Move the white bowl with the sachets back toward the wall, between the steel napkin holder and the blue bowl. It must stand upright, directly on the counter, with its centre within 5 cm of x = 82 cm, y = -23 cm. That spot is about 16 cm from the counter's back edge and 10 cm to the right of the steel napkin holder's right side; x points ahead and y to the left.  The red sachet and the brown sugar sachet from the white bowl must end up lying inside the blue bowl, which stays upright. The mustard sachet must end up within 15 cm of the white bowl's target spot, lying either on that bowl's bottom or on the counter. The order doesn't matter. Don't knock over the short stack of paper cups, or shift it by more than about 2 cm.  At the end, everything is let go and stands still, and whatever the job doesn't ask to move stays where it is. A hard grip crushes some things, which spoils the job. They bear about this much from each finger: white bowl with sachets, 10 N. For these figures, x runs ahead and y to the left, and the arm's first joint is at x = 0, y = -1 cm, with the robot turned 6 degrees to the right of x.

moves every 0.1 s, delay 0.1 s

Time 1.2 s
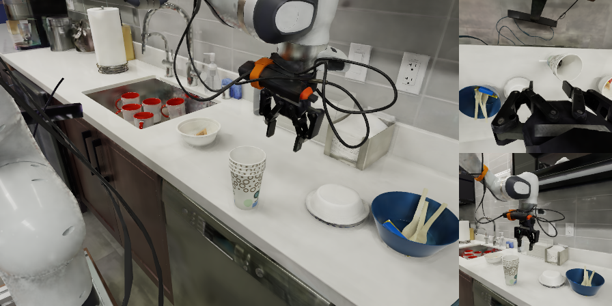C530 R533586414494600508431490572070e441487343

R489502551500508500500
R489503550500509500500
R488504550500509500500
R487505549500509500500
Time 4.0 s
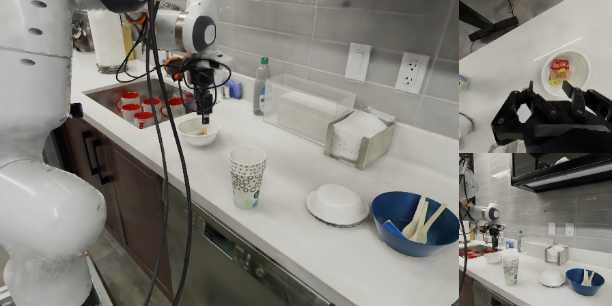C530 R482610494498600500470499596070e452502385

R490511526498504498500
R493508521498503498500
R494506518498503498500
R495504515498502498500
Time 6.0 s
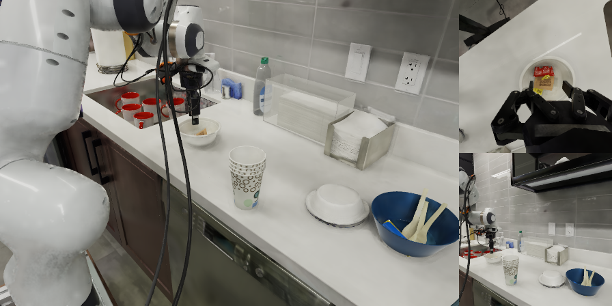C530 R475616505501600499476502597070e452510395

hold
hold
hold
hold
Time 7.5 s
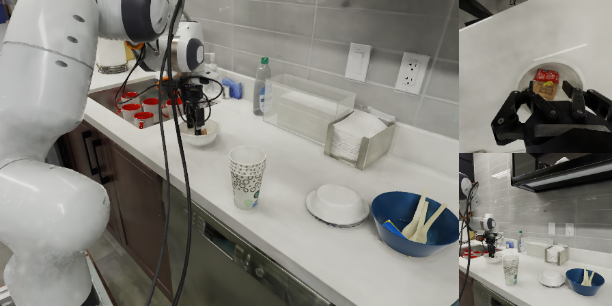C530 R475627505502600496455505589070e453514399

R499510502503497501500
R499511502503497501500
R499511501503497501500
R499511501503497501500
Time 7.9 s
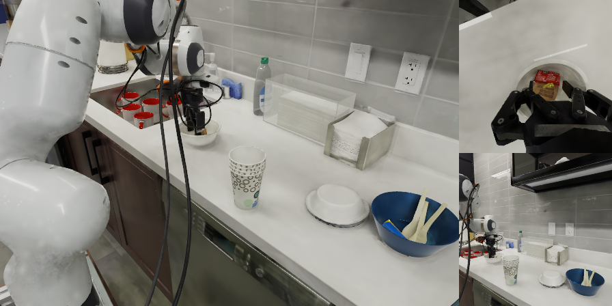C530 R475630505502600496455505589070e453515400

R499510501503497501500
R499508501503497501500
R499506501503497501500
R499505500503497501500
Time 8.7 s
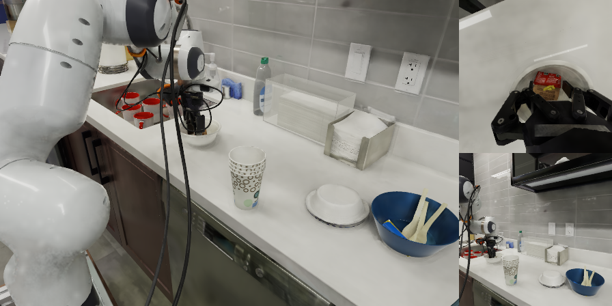C530 R475632505502600496454504589070e454516401

R500502499502498501500
hold
R499499498
R499498498
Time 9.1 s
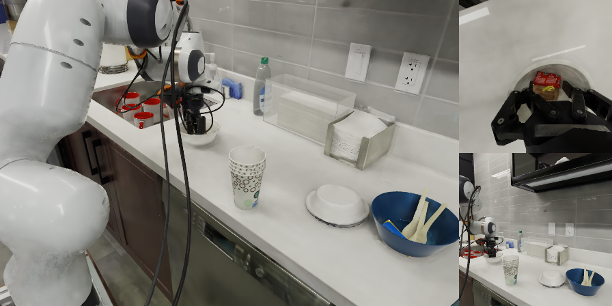C530 R475633506501600498453502588070e454516401

R499498498
R499498498
R499498498
R499498498
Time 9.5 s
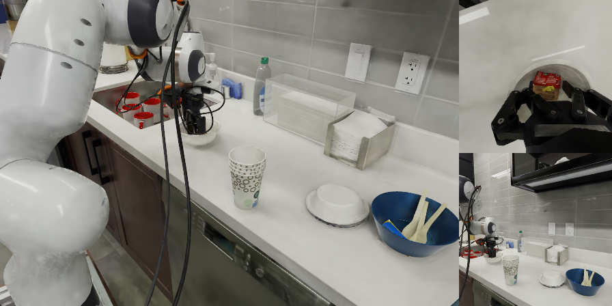C530 R475633506501600498452502588070e455516400

R499498499
R500499499
hold
hold
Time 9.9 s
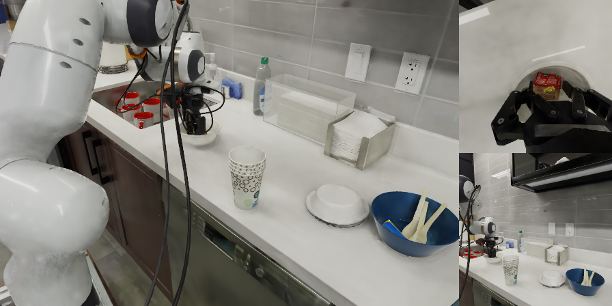C530 R475633505501600498452502588070e454516400

hold
R500500501500500500460
R500500501500500500460
R500500501500500500460
R500500501500500500460
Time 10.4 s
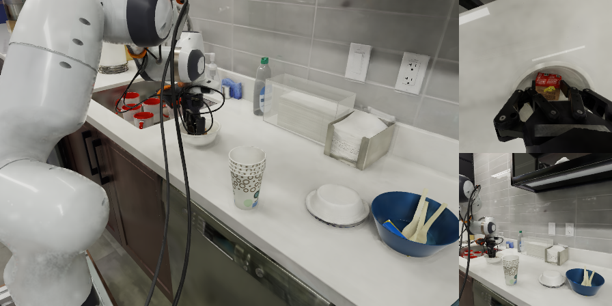C530 R475633505501600498452502588060e454516400

R500491501500500500460
R500481501500500500460
R501468500
R502457497
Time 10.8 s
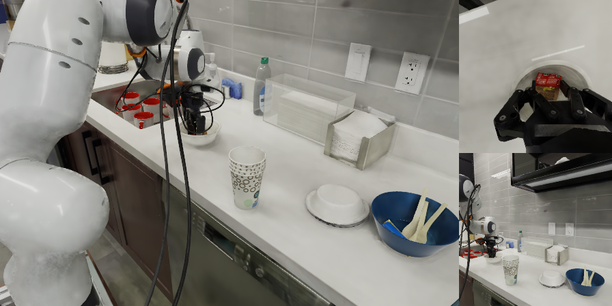C530 R475630506501600499452501588060e454514399

R508453490
R513453485
R521463477499499501490
R526473471
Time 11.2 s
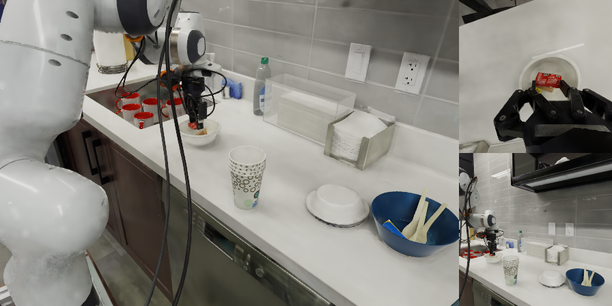C530 R479616504503600500452502588060e453509394

R529485465499498502490
R530493462498497502490
R530497462499497502490
R529499464500498502490
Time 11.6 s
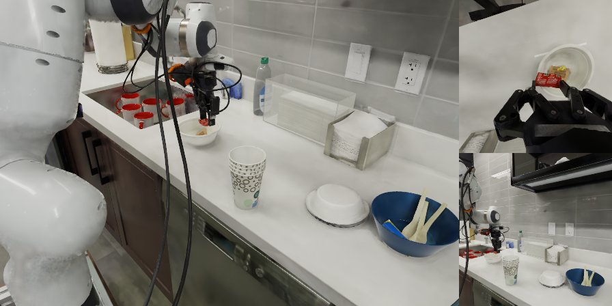C530 R490613494504600498450504587060e455505388

R529499466501498502490
R530499467501498502490
R530498467501497501490
R531498468502497501490
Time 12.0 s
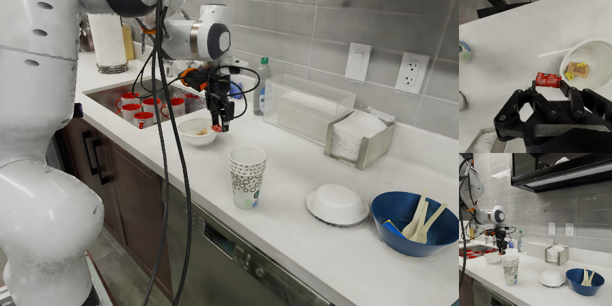C530 R501613484505600497449505586060e456502383

R530498469502498501490
R530498469502498501490
R531498469502498501490
R531498470502497501490
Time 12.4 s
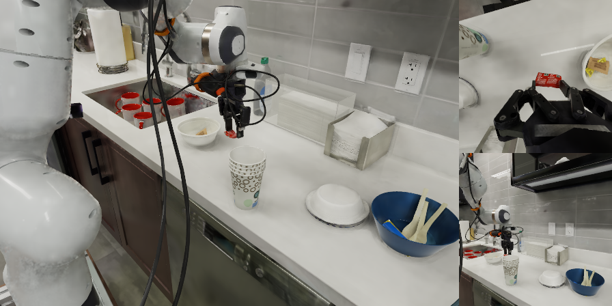C530 R511613474506600497447505584060e457499378

R531498470503497502490
R531498471503497502490
R531498471503498501490
R532498472502498501490
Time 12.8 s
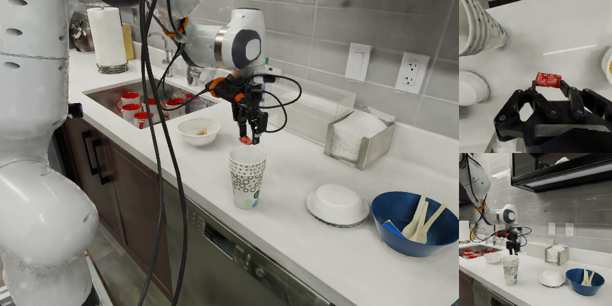C530 R522613464506600498445505583060e459498374

R531498472502498501490
R531498473503497501490
R532498473503497501490
R533498473503497500490
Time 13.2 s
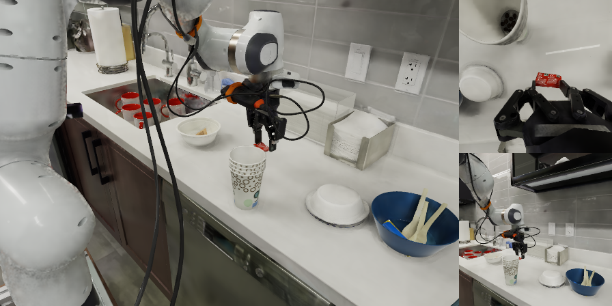C530 R533613454506600498443505582060e460497371

R533498473503498500490
R533498473503498500490
R533499473503498501490
R533499474502497501490
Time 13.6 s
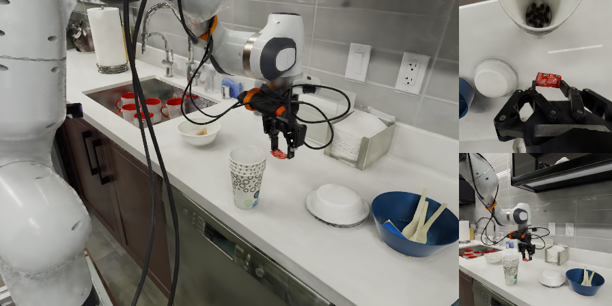C530 R544613444507600498441505581060e462497369

R534498474502497500490
R535499475503497500490
R536499476503497500490
R537499476503497500490
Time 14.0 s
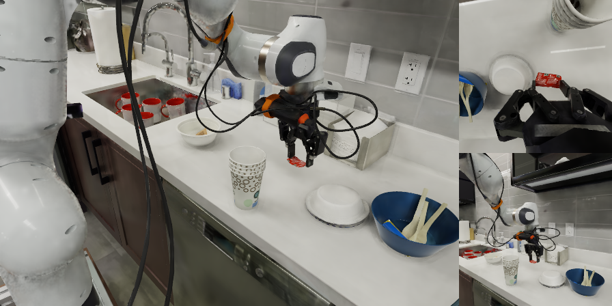C530 R553613434508600499439506579060e464497366

R538500477502498500490
R539500478502498500490
R541501480503497500490
R543502480503497500490
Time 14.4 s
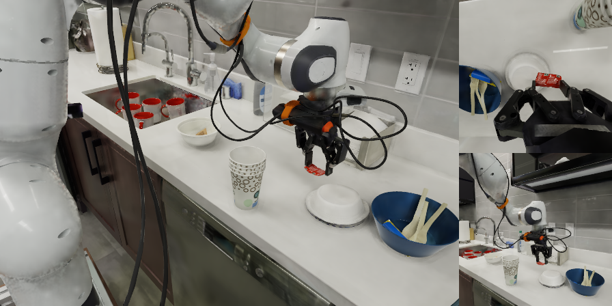C530 R563612423508600499438506578060e467497364

R545503480502497500490
R546504480502497500490
R546505480502497500490
R546505480502497500490
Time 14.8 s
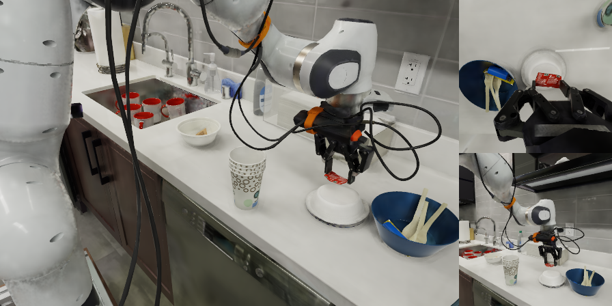C530 R573611414509600500436506576060e470499363

R547505480502498500490
R547504480502498500490
R547505480502498500490
R546505479502497501490
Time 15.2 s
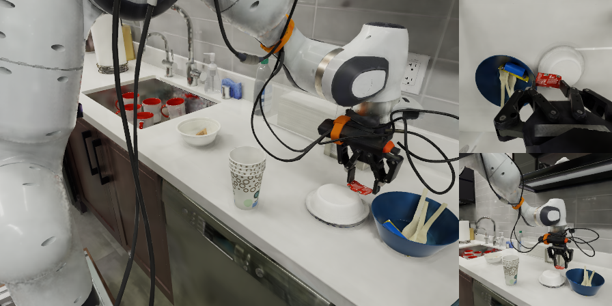C530 R584612405511599501435506575060e475501362

R545506479501497501490
R542506481501498502490
R534506487
R530506491
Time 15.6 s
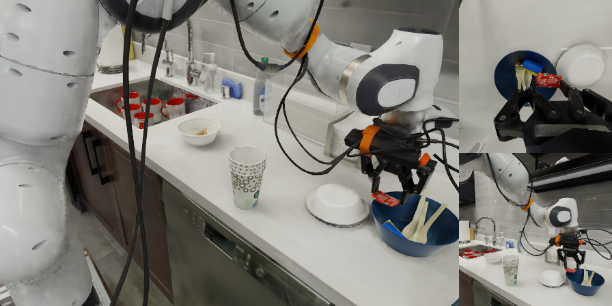C530 R595612396511599501434507574060e481504361

R526506494501498502490
R524505496
R521505497
R519505498
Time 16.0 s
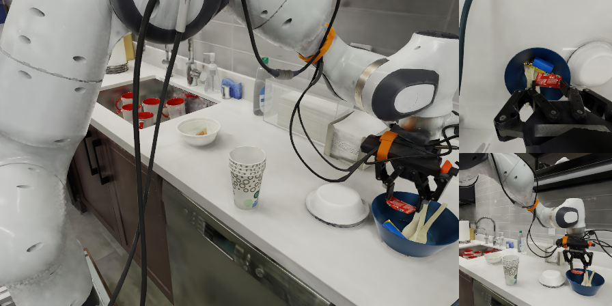C530 R600613392512599501433507574060e484507361

R517504499
R516504500
R514504501
R514504501
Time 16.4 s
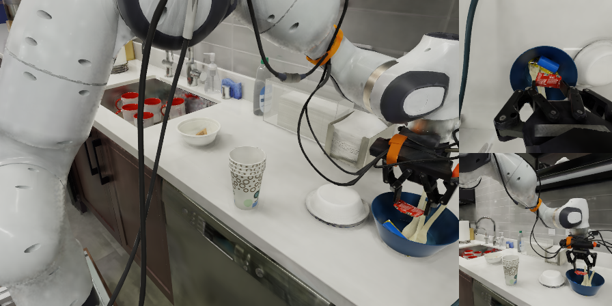C530 R602613390512599501433507574060e486508361

R514505500
R512504502
R510504503
R509504505
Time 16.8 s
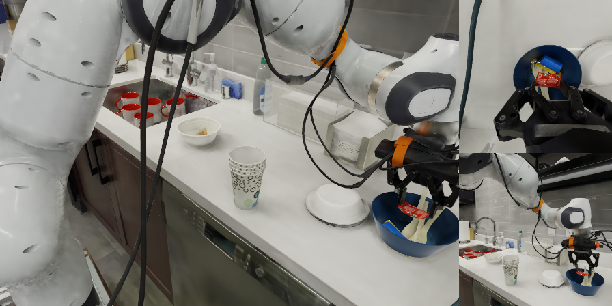C530 R604613389512599501433507574060e487509361

R508504505
R507504505
R507504505
R507503504
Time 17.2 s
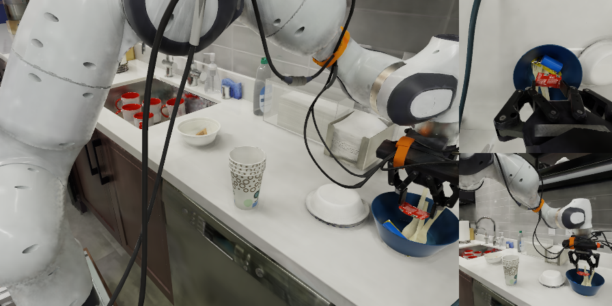C530 R604614389510599502432506573060e488510361

R507501503
R505499502
R502498501
R500498501
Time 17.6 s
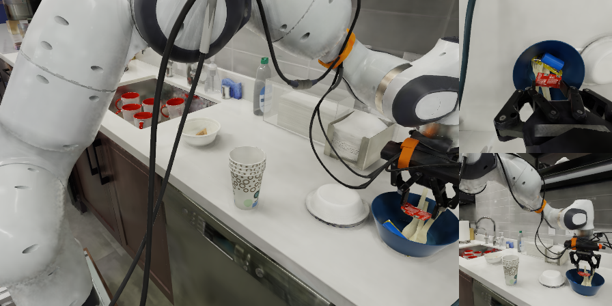C530 R606615390510600502432505573060e489512362

R499498500
R498499500
R498500500
R498500500
R498500500
R498500500
R498500500
R498500500
R498507500
R499514500
R499514500
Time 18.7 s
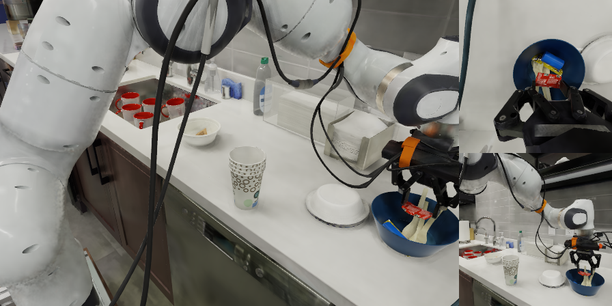C530 R606615390509600502432505573060e490512362

R501517500
R503517501
R504517501
R505514501
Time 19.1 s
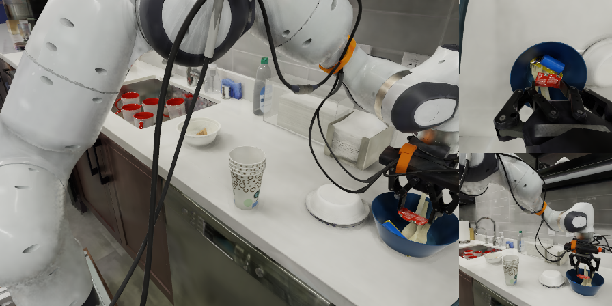C530 R605619390507600502432504573060e491513362

R505513501501500497490
R505512502501499497490
R504511502501499497490
R504510502
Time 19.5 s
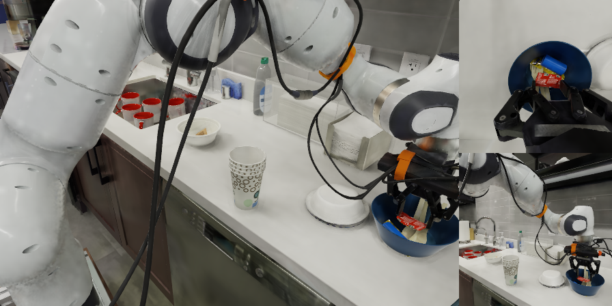C530 R605622390508600502432504573060e492514362

R504510502
R504508502
R504506502
R504504502
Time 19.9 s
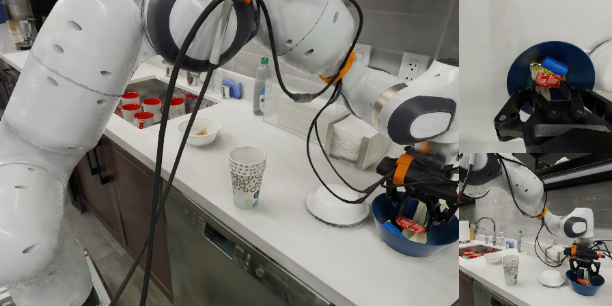C530 R605624390508600502432504573060e492515363

R504503502
R503503502
R502502502
R501502501
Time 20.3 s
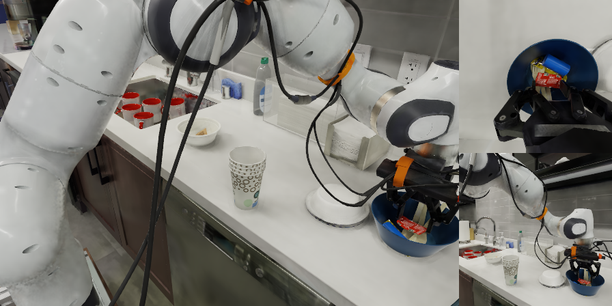C530 R606625390510599502432505573060e492515363

hold
hold
hold
hold
R500499500500500500514
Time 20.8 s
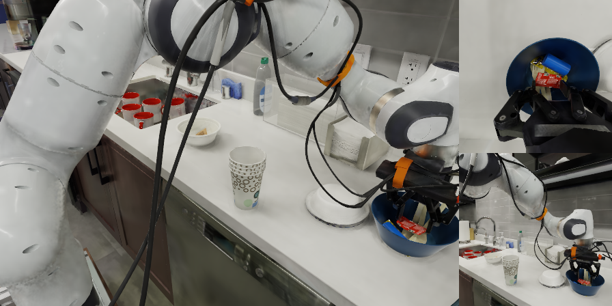C530 R606625390510599502432505573060e492515363

R500499500500500500507
R500499500500500500507
hold
R499490499
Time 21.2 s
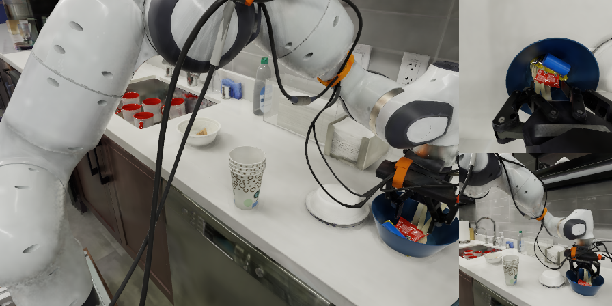C530 R606625390510599503432505573066e492515363

R498481499
R492468503500501500500
R485458507
R473460515500503502500
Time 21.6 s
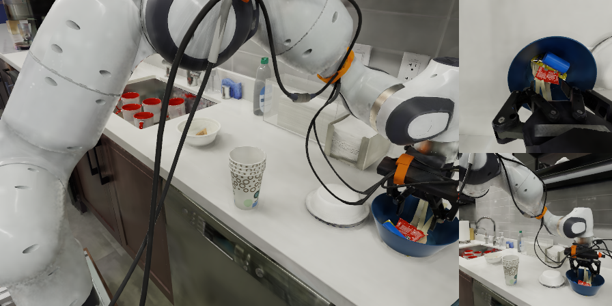C530 R607620391512599504432506573066e490513363

R462467522499505503500
R455480526498506503500
R451490527497507503500
R451495525497507503500
